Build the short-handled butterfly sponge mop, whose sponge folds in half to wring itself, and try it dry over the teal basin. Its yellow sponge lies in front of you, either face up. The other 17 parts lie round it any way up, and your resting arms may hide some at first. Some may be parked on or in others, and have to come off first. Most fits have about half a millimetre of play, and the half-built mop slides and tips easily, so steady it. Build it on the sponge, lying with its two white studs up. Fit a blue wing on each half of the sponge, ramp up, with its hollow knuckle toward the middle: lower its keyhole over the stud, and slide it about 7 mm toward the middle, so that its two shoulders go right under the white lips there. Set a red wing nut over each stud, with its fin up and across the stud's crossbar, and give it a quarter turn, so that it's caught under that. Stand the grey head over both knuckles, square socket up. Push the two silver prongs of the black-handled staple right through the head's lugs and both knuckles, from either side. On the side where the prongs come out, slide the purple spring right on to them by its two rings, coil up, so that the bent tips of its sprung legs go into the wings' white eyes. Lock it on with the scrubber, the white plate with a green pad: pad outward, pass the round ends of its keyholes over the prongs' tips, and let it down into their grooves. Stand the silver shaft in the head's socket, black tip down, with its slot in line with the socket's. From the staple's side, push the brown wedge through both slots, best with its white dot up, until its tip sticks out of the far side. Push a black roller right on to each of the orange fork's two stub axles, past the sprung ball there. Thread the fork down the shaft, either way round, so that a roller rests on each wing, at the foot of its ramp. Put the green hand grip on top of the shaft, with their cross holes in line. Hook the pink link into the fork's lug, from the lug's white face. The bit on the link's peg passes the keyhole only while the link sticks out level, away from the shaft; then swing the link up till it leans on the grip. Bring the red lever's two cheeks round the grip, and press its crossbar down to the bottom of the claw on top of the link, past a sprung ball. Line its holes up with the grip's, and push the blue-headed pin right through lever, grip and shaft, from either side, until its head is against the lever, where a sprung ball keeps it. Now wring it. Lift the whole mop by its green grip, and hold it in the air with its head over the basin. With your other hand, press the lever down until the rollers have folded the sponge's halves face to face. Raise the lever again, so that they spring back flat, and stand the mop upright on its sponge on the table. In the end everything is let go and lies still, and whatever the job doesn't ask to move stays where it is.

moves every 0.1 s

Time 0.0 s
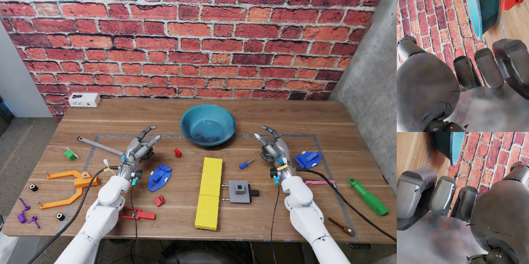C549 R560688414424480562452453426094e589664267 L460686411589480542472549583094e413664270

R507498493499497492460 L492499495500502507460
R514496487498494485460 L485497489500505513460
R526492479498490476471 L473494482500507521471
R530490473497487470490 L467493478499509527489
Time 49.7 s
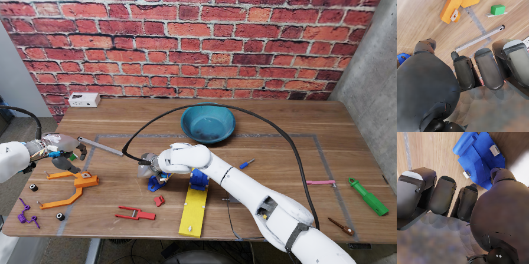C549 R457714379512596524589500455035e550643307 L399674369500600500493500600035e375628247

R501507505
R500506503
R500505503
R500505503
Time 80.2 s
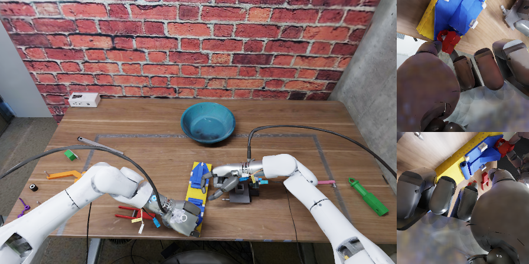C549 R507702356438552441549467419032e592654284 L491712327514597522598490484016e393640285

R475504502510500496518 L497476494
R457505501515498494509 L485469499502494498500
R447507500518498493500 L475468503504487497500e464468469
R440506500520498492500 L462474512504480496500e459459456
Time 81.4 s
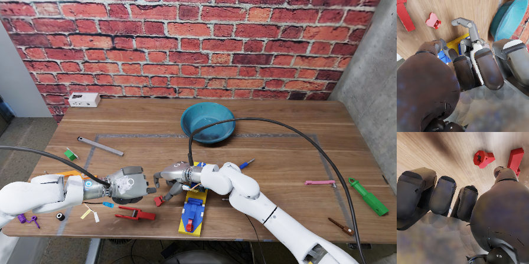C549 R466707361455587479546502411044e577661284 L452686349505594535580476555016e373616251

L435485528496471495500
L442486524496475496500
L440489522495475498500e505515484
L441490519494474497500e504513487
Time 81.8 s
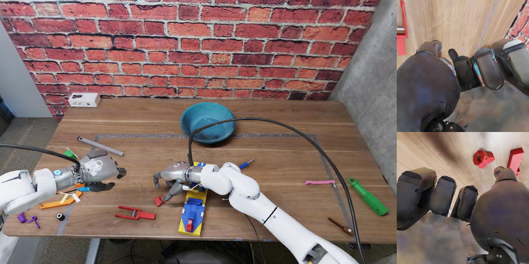C549 R466707361455587479546502411044e577661284 L429681358498596527553478582016e374624242

L443488519494474496500
L443489517492473496500
L445491514489473496500
L454492511489475496500
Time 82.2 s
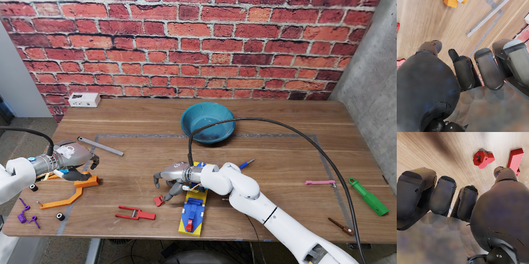C549 R467707361455587479546502411044e577660284 L407678365496599512517489598016e374625241

L463490512490477496500e499499511
L479491512492482496500e499499514
L492491514494486496500
L499495509497494498500
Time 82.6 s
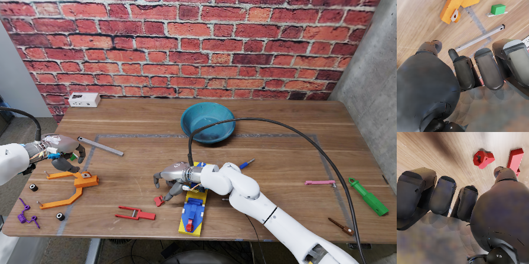C549 R467707361455587479546502411044e577660284 L399675369500600501493499600016e374623245

L501497504
hold
hold
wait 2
R501509501
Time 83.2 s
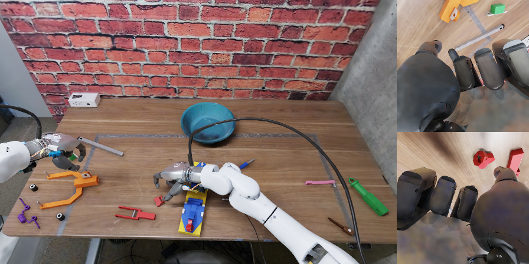C549 R466707361455587479546502411044e577661284 L400674370500600500493500600016e374623247

R501518502499501500500
R502524501
R500521499
R500517498
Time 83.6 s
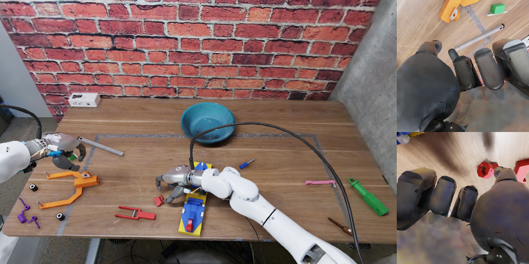C549 R467715362455587479545502411045e576661284 L400674370500600500493500600016e374623247

R498513497
R496511497
R495510496
R496509497
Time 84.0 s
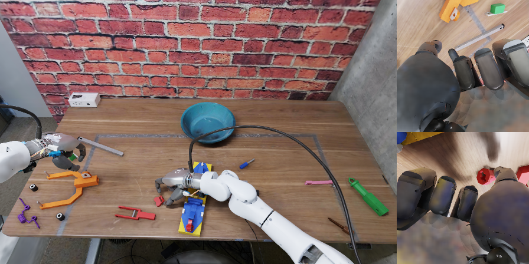C549 R466718361455587479545502411045e575661284 L400674370500600500493500600016e374623247

R497508497
R496507496
R496506497
R497505497
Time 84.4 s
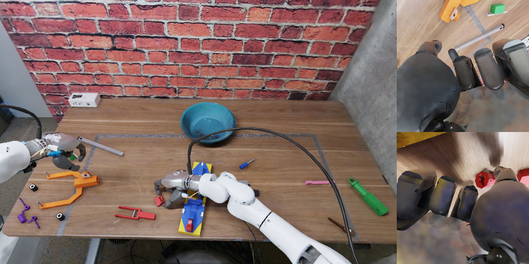C549 R465721361455587479545502411045e574662284 L400674370500600500493500600016e374623247

R498504498
R498502498
R498502498
R499501498499500501460
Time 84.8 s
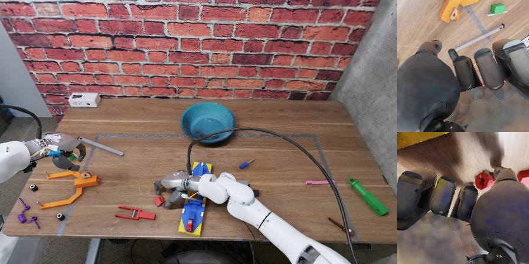C549 R465721361455587479545502411034e574662284 L400674370500600500493500600016e374623247

R499501498499500501460
R499501498499500500479
R500501499500500500479
R500501499500500500479
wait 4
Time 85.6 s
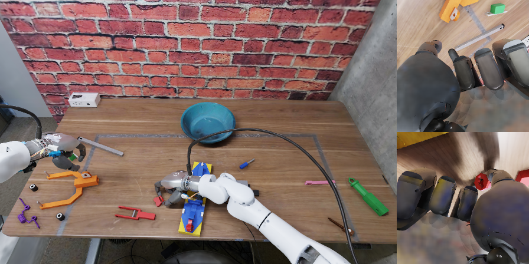C549 R465721360455587479545502411024e574662283 L400674370500600500493500600016e374623247

R500489499 L506500503497494493514
R500478499 L511499506494489486514
R499464510503501504490 L517502511491485479508
R499457518506502507490 L522505514488482473500e506516524
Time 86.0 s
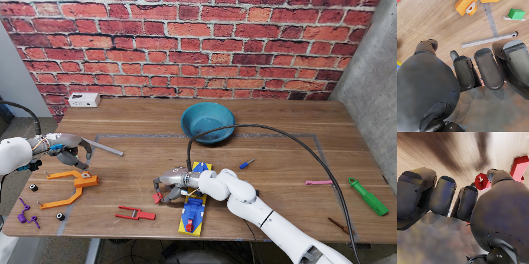C549 R465712362453586480545504411024e576662283 L406675372525596491478515596029e375624252

R500454526510503510490 L527508516486482471500e510523529
R500452530512503512490 L534507520486484469500
R501452533513504512490 L538504521485487470500
R501452535514504513490 L539503521484489471500
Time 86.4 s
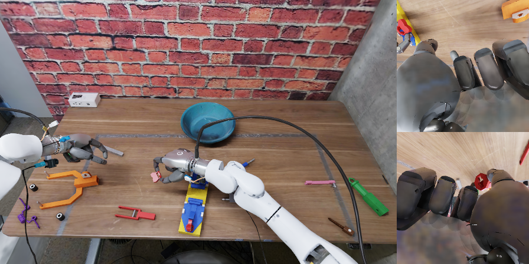C549 R464693373439579497539527412024e578661283 L420678377565573480472548583030e380632263

R500451534514503513490 L542498522484491471500
R502454534513504512490 L543495522484492471500
R501457532511504511490 L544490522483494471500
R500462527510503510490 L543487522483496471500
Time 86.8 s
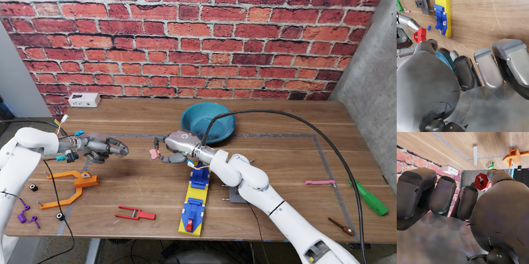C549 R465676385427567514529548417024e577660285 L437676384590535474489575565030e388639278

R500471521508502507490 L536485521484498475500
R501477517506501505490e499494509 L529484519486499478500
R500487510503501503490 L519486516489499483500
R500495504 L512489513491500487500
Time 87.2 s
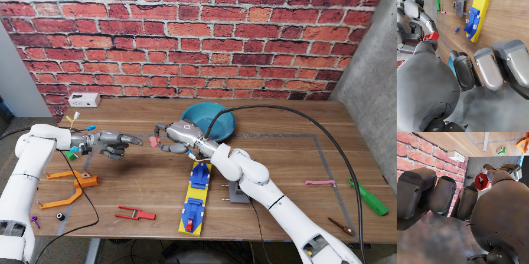C549 R465669391424562519524555420024e577658288 L447671389596504471511586549030e397640290

L505494508495500493500
L502497505
hold
hold
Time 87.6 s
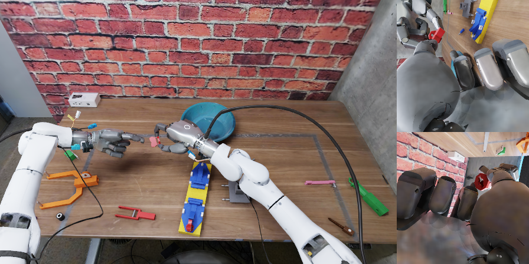C549 R465669391424562520524555420024e577658288 L448670391596500471514587547030e399639293

hold
L508501497
L516501495500500499500
L520502493
L517503493500500499500
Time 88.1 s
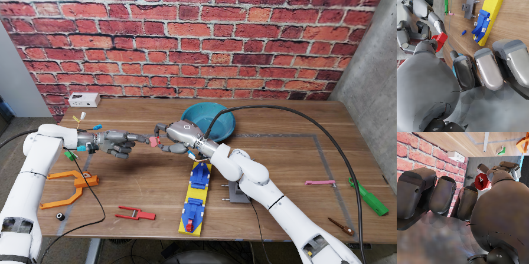C549 R465669391424562520524555420024e577658288 L453670389596499471515587547030e399641292

L513502495
L510502496
L509501496
L508501496
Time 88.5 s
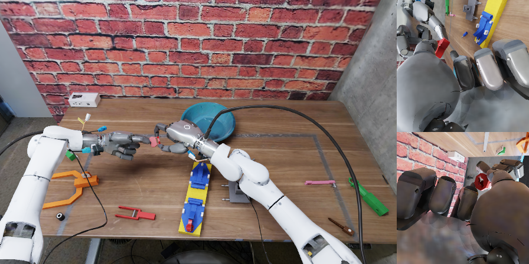C549 R465669391424562519524555420024e577658288 L457670388596498471516587547030e400643290

L507501497
L507501498
L507501498
L506501498
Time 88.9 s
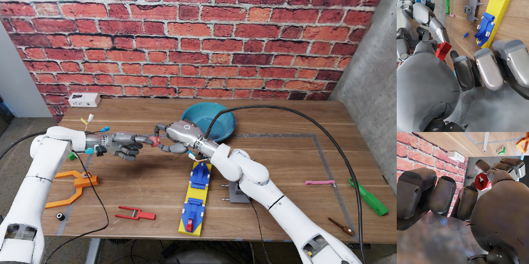C549 R465669391424562519524555420024e577658288 L460670387596498471516587547030e400644289

L504501498
L502501498
hold
L500502499500499499469
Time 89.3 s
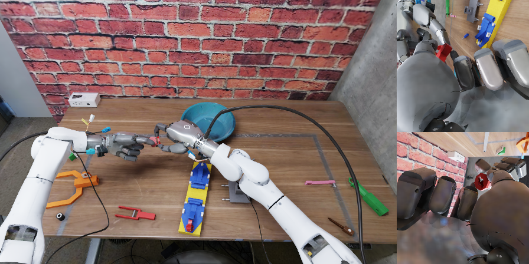C549 R465669391424562519524555420024e577658288 L460670387596498471516587547020e400645289

L499501500500499499469
L500502499500500500492
L500501500500500500492
L500501500500500500492
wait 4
R500500500500500500518
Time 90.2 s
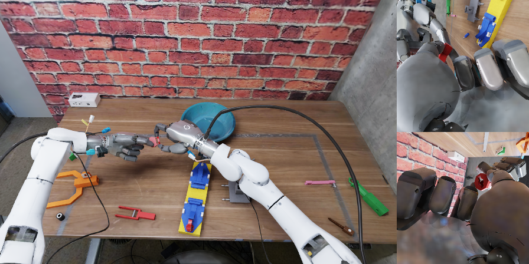C549 R465669390424562519524555420024e577658288 L460670387596498471516587547011e400645288

R500500500500500500518
R500500500500500500516
hold
hold
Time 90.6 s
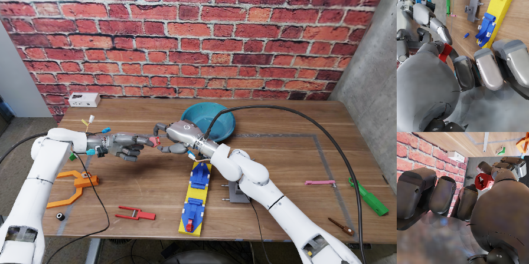C549 R465669390424562519524555420037e577658288 L460670387596498471516587547011e400645288

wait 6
R504496499
R509492498
R513490498
R514491498
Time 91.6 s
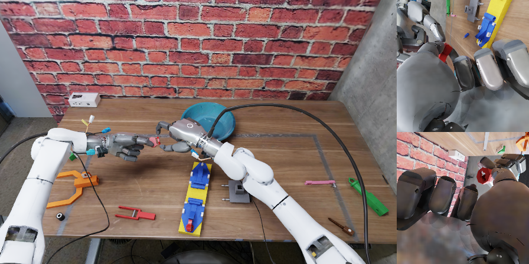C549 R468666390424561519524555420037e579658287 L460670387596498471516587547011e400645289

R514491497 L506504501503505507492
R514490497 L512509503506509514492
R513495494 L521509507510515521492
R513501491500500501500 L526512508513520526492
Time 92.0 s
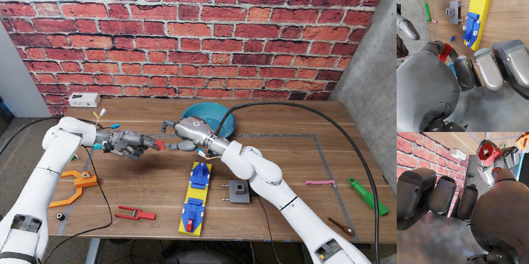C549 R473662388423561520524555420037e583658285 L464676387591517462506585552011e401642293

R512510487499500502500 L531512509514522529492
R512515484498500502500 L532513509514522530492
R512521481498501503500 L534511508514523529492
R512524480498501503500 L535512507514524529492
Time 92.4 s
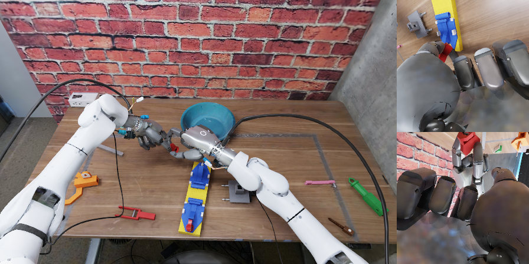C549 R478668382421558519521555419037e587660277 L475685391554564446489570571011e410633307

R513531478496501503500 L535513507514523530492
R515534478495502504500 L536514506514523530492
R518536479492503505500 L536514506513523529492
R521538480490503504500 L535515505513523529492
